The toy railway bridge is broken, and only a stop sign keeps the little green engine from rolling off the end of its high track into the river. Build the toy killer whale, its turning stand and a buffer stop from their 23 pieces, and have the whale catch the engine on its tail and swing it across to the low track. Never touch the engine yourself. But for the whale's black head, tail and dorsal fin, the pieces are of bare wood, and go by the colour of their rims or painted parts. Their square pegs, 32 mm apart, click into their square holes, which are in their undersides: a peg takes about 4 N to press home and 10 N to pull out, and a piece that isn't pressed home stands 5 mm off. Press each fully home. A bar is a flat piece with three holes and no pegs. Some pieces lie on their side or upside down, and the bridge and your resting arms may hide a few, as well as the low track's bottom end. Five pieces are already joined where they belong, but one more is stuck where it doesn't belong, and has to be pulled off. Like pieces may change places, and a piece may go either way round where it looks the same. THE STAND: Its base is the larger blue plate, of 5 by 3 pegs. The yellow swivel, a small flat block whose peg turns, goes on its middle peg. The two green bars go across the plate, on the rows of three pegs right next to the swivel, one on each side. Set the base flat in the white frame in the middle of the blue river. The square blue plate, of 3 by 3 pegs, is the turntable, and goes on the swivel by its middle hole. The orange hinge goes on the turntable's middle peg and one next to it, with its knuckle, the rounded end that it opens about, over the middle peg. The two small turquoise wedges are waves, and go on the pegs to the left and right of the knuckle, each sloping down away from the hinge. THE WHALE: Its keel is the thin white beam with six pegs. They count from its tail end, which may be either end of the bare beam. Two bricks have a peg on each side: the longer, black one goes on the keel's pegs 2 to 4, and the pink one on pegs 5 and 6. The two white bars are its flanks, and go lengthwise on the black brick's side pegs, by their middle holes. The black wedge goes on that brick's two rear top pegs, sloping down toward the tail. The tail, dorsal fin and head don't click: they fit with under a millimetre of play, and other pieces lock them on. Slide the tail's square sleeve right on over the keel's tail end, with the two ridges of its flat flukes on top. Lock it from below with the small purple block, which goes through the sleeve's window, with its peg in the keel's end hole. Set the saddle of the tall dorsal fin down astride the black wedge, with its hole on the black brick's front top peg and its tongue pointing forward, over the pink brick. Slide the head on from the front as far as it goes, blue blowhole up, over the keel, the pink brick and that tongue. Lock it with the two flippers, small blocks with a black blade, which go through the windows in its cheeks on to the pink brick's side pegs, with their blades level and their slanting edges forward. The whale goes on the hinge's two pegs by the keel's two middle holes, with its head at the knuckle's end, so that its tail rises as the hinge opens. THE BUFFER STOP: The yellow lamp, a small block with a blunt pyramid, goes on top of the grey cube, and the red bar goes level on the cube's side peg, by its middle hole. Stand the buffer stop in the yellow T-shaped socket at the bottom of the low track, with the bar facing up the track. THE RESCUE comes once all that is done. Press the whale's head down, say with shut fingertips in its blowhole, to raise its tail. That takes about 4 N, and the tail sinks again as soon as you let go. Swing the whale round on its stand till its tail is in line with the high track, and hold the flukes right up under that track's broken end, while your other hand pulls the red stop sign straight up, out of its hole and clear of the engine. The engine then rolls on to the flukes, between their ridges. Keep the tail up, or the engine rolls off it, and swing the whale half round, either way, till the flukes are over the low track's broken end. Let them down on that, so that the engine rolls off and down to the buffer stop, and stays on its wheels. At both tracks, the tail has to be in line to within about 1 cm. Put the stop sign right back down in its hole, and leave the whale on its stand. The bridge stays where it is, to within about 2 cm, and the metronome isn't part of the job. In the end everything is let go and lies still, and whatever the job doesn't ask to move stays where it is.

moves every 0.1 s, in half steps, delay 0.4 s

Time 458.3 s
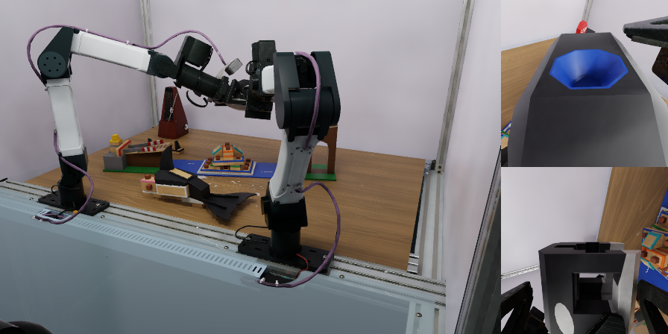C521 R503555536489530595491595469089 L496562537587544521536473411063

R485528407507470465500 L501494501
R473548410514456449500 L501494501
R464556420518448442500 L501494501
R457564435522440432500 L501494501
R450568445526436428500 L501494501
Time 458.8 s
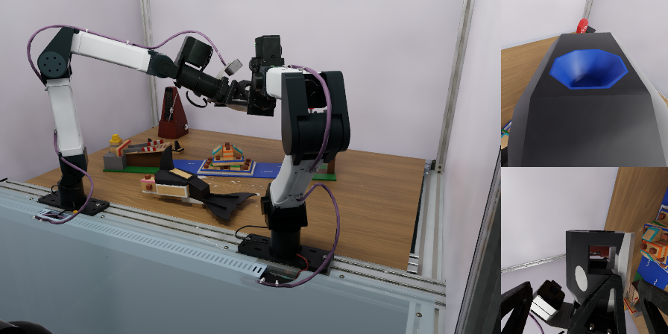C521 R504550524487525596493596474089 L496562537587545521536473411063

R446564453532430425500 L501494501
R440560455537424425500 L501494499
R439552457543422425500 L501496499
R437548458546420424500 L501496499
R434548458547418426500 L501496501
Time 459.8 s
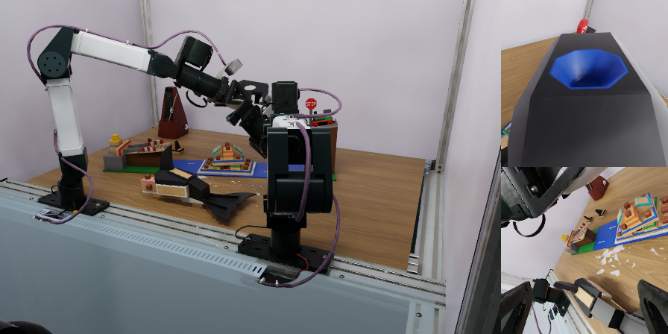C521 R490572503440525576563573526089 L496562538587545521536473411063

R435568470540426433500
R436560480542430437500
R442550496540442444500
R445548508538452450500
R451536519531468466500
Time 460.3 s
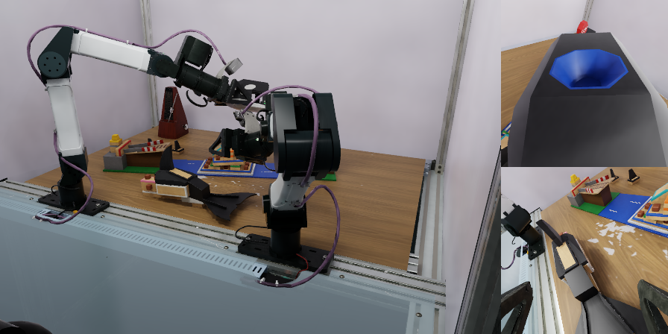C521 R479587498424541551564536567089 L496562538587545521536473411063

R454524530527482478500
R471502533523492491500
R482486530520498497500
R492478523514500500500
R493482516510498498500
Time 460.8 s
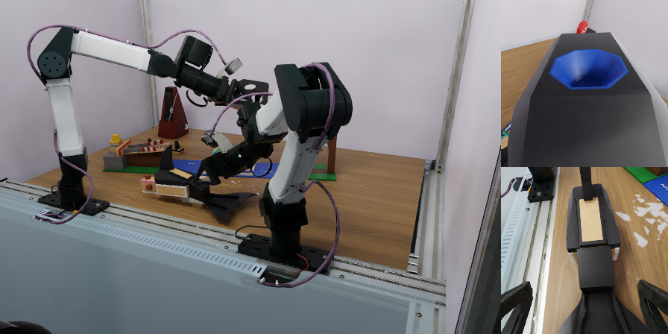C521 R468602495425559529543510590089 L496562538587545521536473411063

R493484510507498498500
R494486509506498500500
R494486509
R496490504
R497494503
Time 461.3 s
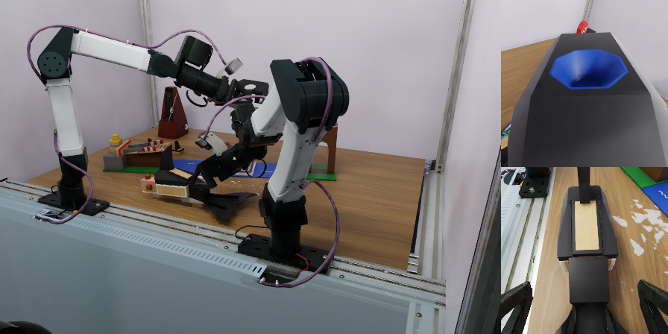C521 R466603498426559532542503591089 L496562538587545521536473411063

hold
hold
hold
hold
hold
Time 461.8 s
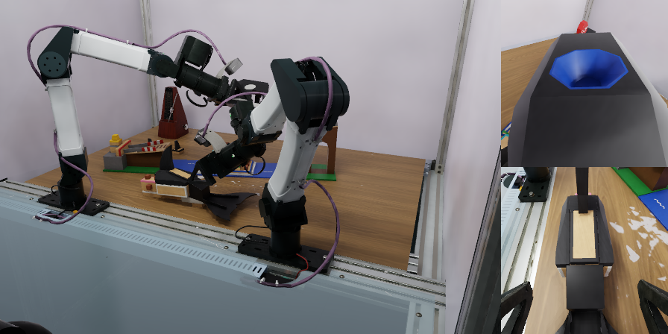C521 R465601499425558533541501591089 L496562538587545521536473411063

R483512506500498500500
R466522515
R451532522
R449526529
R459510533506504506500
R465500536509506508500
R471494533509506508500
R472498526507506507500
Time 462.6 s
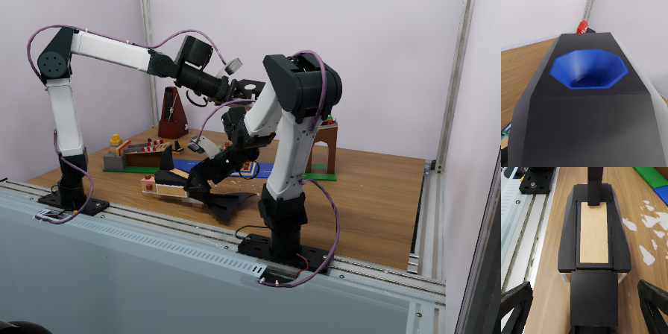C521 R461606498426561529538502593089 L496562538587545521536473411063

R476498522506506506500
R482496519503506506500
R485496519503506506500
R485498519503506506500
R483500514501504504500
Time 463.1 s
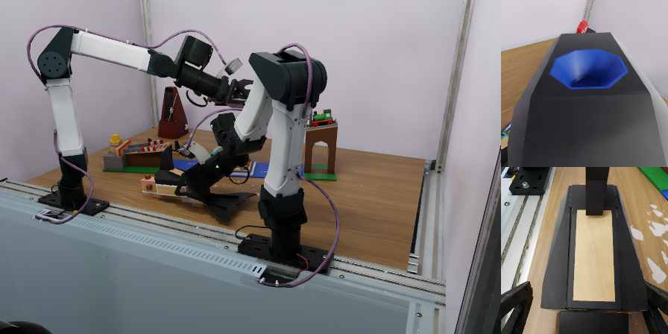C521 R454610502426560529537501593089 L496562538587545521536473411063

R485500513501504504500
R489496511501504504500
R493492510501506504500
R497492509501506504500
R497492509501504504500
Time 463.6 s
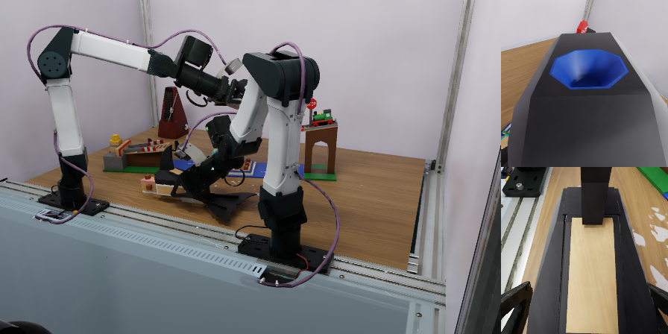C521 R451612504426560530538500593089 L496562538587545521536473411063

R499492507501504504500
R497492506
R499494504
R500496503
hold
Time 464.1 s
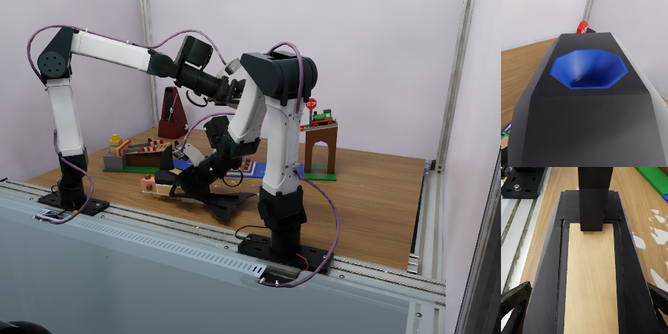C521 R450612504426559531538500592089 L496562538587545521536473411063

hold
hold
hold
R504504499499498499500
R504508499496496499500
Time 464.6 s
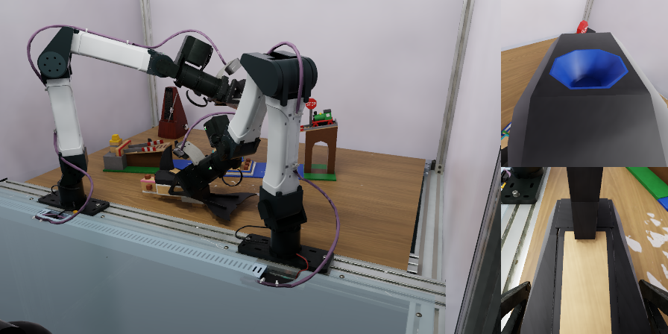C521 R450611505425558532540500592089 L496562538587545521536473411063

R504506499
R503506497496496499500
R501506496496494499500
R503506497496496499500
R501506496496496499500
R503506494
R501506493
R501504496
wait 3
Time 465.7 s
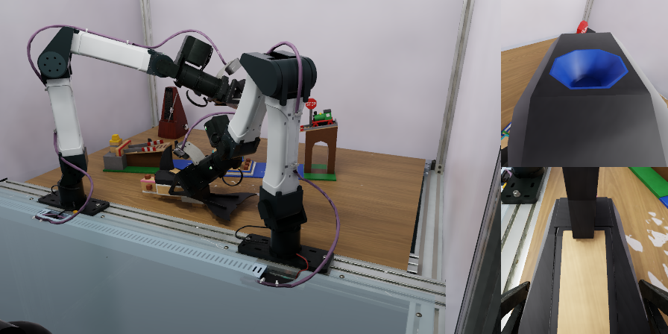C521 R450612505425558531539501592089 L496562538587545521536473411063

hold
R499498501501500501462
R500498503501500501462
R500498503501500501475
R500500500500500500488
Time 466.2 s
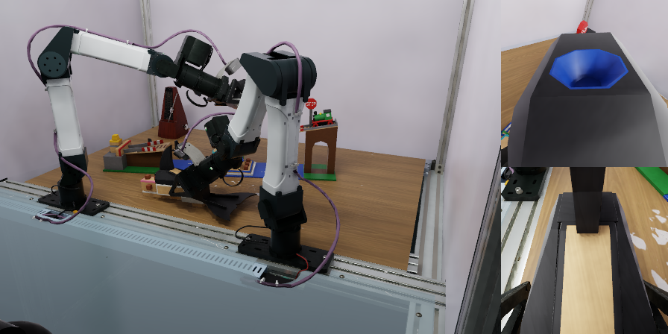C521 R450612505425559530538502592089 L496562538587544521536473411063

R500500500500500500488
R500500500500500500488
L477504497501502499490
L456508496504504499490
L419516491510516498490
L387518487516524498490
R500480500 L361510485524540493490
R499462499 L353506479531552491490
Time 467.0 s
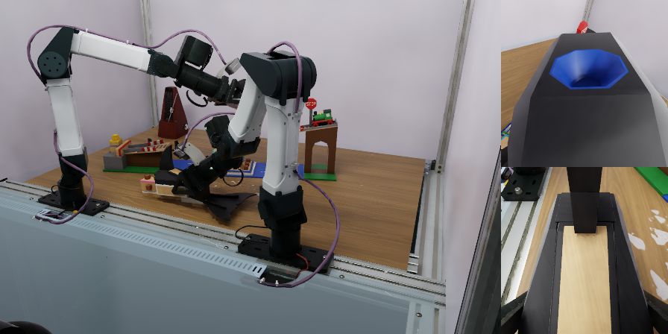C521 R450612505425559530538502592063 L496561538587544521536473411063

R507432496 L355514468537564491490
R517408491504500501490 L361522459538572495490
R539388485511498506490 L358538448537578500490
R556374485519498513490 L351554438535582504490
R575378478521494515490 L352562428528578505490
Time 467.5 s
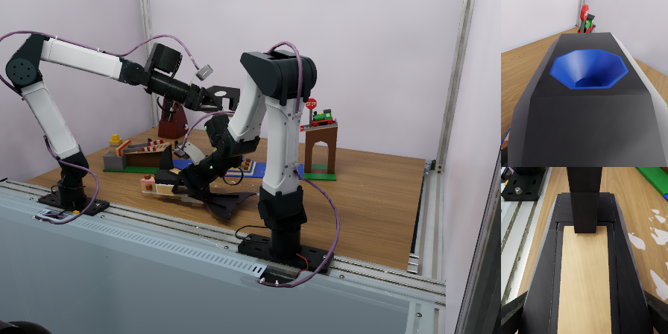C521 R451611505426560529538503592063 L473565539590541515523484404063

R580388466521490515490 L358564420520574505490
R581402457520486514490 L390558407507564504490
R580410452520482514490 L417542402499554499490
R583414455521480515490 L465522407493540493490
R584414459523476517490 L502510415487528490490
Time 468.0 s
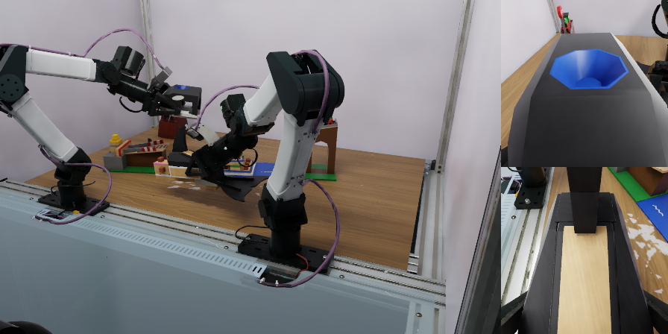C521 R463597502427559534542501591063 L447568541592539498492513401063

R585428474524474518490 L513500432483518492490
R582442482524472518490 L506502448482512493490
R527458510523470522490 L498504467479504496490
R474464533524470524490 L494508475476502499490
R420458542527472524490 L494508472476502499490
